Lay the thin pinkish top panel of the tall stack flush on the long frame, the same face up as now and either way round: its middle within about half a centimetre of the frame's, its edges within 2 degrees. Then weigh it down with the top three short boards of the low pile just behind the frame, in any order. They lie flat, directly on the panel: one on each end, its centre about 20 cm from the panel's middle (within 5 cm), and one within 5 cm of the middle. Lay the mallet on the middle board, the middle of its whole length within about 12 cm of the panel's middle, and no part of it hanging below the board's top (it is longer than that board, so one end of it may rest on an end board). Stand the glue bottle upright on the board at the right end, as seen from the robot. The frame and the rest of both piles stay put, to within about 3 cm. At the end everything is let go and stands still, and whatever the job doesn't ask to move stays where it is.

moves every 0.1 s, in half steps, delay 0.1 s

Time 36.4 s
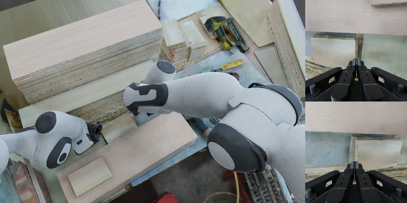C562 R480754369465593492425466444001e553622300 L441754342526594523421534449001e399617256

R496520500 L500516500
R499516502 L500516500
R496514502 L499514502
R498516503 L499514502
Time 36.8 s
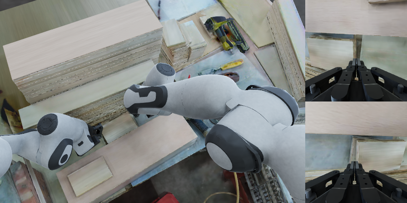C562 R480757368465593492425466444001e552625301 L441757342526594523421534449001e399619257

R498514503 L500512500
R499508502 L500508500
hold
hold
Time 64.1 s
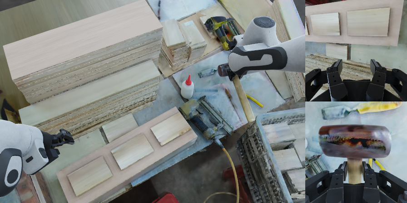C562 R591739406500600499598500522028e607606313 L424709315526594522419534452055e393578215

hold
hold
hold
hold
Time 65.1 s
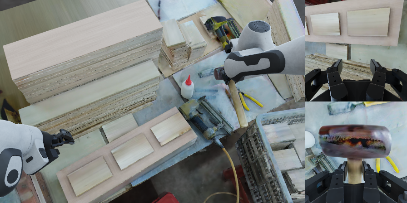C562 R582736398500600499599501512028e603600310 L424709315526594522419534452055e393578215

R459488452501516498490
R457488448500514500490
R455488447502514501490
R475492471502510501490
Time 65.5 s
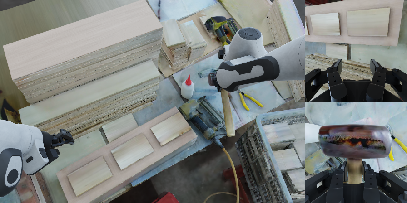C562 R573734387500600499600500501028e599593306 L424709315526594522419534452055e393578215

R474492470500510500490
R465492465500514500490
R450488447500516500490
R467490466500510500490
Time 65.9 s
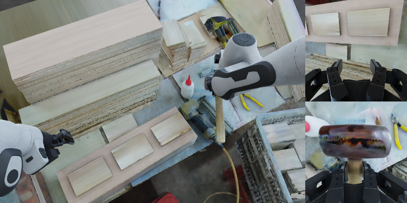C562 R564732379500600499600500492028e595589303 L424709315526594522419534452055e393578215

R474494473500510500490
R470496472501514498490
R445494453501516498490
R459494468500510500490
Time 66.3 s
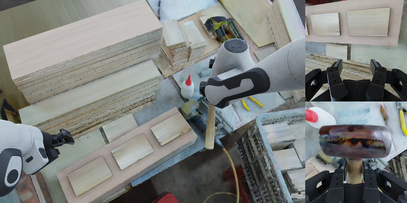C562 R556731372500600499598500483028e591586300 L424709315526594522419534452055e393578215

R471496478502510501490
R472498476502514501490
R444498454500516500490
R454496468500510500490
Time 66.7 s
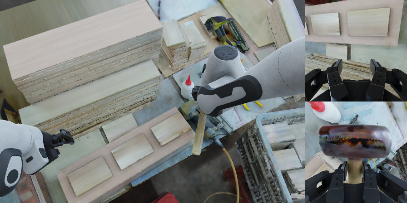C562 R548730365500600499596500474028e586584297 L424709315526594522419534452055e393578215

R467496480501510498490
R470500480501516498490
R442502460500516500490
R454498472502508501490
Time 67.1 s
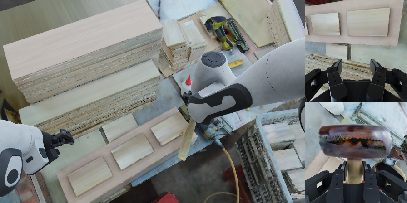C562 R538730358500600499594500465028e581583294 L424709315526594522419534452055e393578215

R466498482502510501490
R468502483500516500490
R438504463500516500490
R453504474500510500490
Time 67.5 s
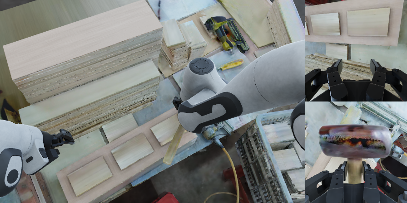C562 R529730352500600499590500456028e576583291 L424709315526594522419534452055e393578215

R465502484500510500490
R464504485500516500490
R438506467500516500490
R451504473500510500490
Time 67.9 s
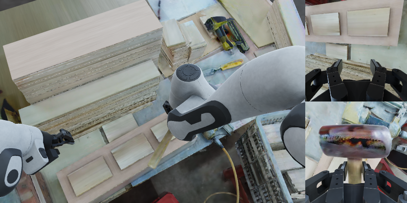C562 R519731347500600500585500448028e571583289 L424709315526594522419534452055e393578215

R465502484501510498490
R466502487501516498490
R439504466500516500490
R452504471500508500490
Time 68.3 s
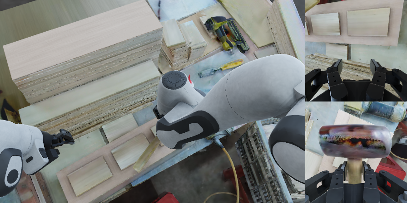C562 R509731341500600500580500440028e566584286 L424709315526594522419534452055e393578215

R465504484500510500490
R463504487500516500490
R436506466498516499490
R454506472498510499490
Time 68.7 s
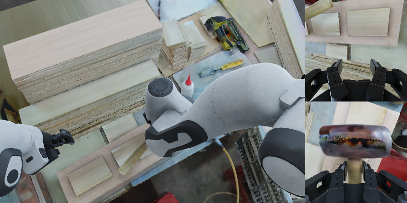C562 R499731335499600500574500433028e561585284 L424709315526594522419534452055e393578215

R465504484501510498490
R463504487501516498490
R436504466500516500490
R451504473500510500490
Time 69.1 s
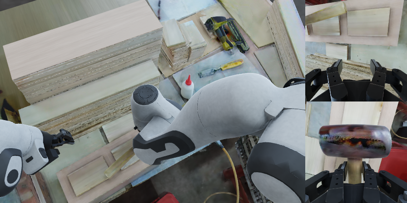C562 R490732329500600500567500426028e556587281 L424709315526594522419534452055e393578215

R465502484500510500490
R463504487501516498490
R438504467500516500490
R454504472500508500490
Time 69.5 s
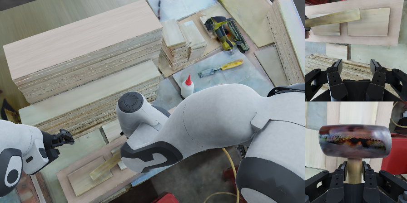C562 R480732324500600500560500420028e551590278 L424709315526594522419534452055e393578215

R474512489500508500490
R481516500501510498490
R466518487500508500490
R466514479500506500490
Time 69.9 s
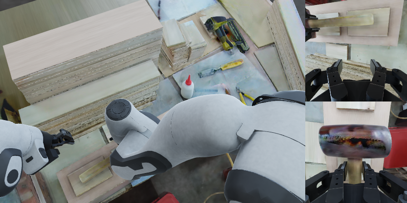C562 R474735320500600500555500417028e547593276 L424709315526594522419534452055e393578215

R485506493
R497510505
R498516503498502499490
R496520500
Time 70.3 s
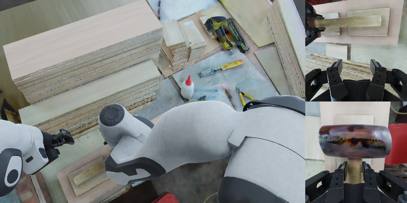C562 R472737319500600500554500416028e545595275 L424709315526594522419534452055e393578215

R496518500
R495514501
R496508502
R497508501
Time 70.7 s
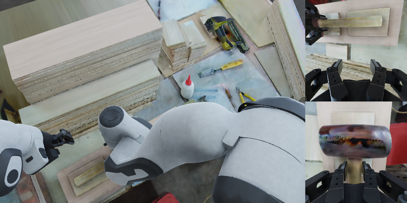C562 R472739319500600499553499415028e544597276 L424709315526594522419534452055e393578215

R497508501
R497508501
R497506501
hold
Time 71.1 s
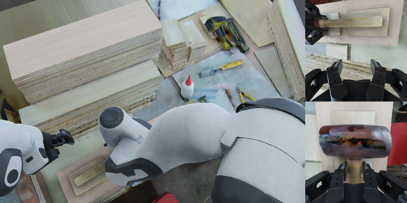C562 R472740319500600499553499415028e544598276 L424709315526594522419534452055e393578215

hold
hold
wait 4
R500500500500500500527
R500500500502500501527
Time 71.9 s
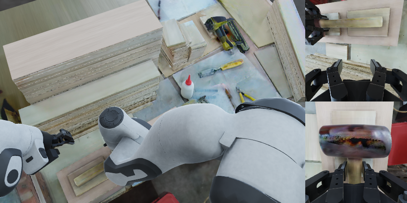C562 R471741319500600499553499415028e543598276 L424709315526594522419534452055e393578215

R500498500500500500527
R503498499501502498521
R504474500501502498512
R500450500
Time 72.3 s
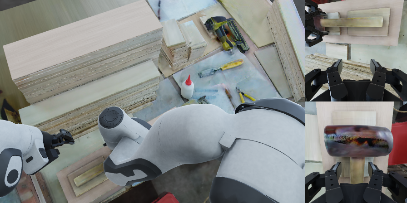C562 R471739320500600500553500415055e545595275 L424709315526594522419534452055e393578215

R508416502
R514402508
R530428528
R542462542
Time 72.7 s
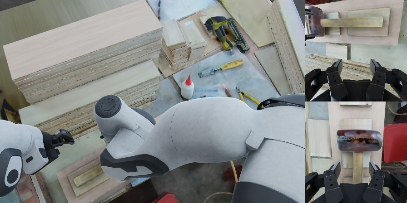C562 R473720322500600500553500415055e550587273 L424709315526594522419534452055e393578215

R544486550
R542494551499502502500
R539494547
R546504551
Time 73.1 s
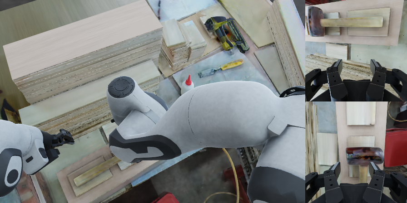C562 R482718333500600500552500414055e555584276 L424709315526594522419534452055e393578215

R527506533
R523504532
R528506538500502500500
R546506558
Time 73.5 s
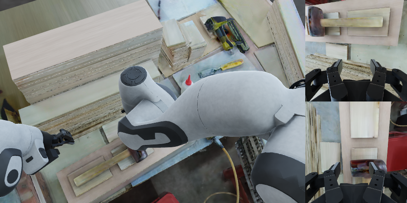C562 R489718341500600500551500414055e558584279 L424709315526594522419534452055e393578215

R532506540
R522506530
R523506535
R545506557
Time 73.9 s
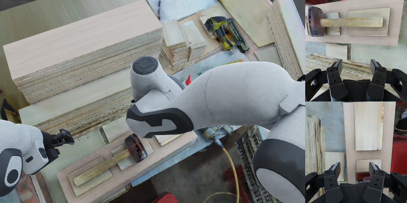C562 R496719350500600500551500414055e560585282 L424709315526594522419534452055e393578215

R533504541
R524504531500502500500
R523504535
R545506560
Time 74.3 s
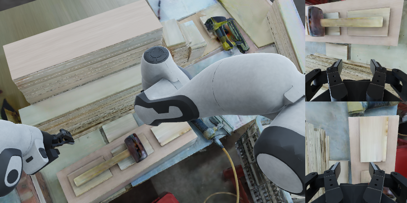C562 R503719359500600501550501413055e562586286 L424709315526594522419534452055e393578215

R533506541
R523506532
R523504535498502499500
R545506557
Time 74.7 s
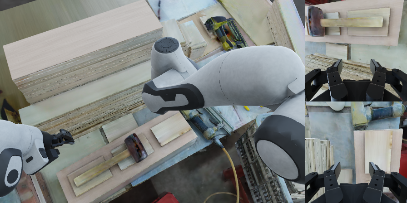C562 R510720368500600500549500413055e565588290 L424709315526594522419534452055e393578215

R533506541
R523506532
R523504535
R545504560500502500500
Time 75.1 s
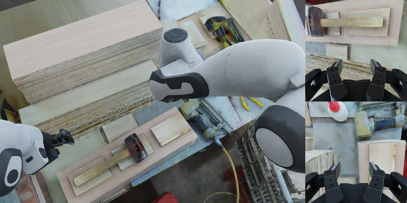C562 R517720377500600500549500413055e567591294 L424709315526594522419534452055e393578215

R533506541
R523506532
R523506535
R546506558499502502500
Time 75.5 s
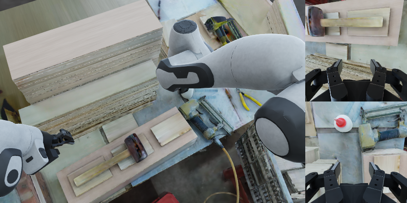C562 R524720386501600500548500412055e569594298 L424709315526594522419534452055e393578215

R535506542
R521506531
R513504529
R528504538
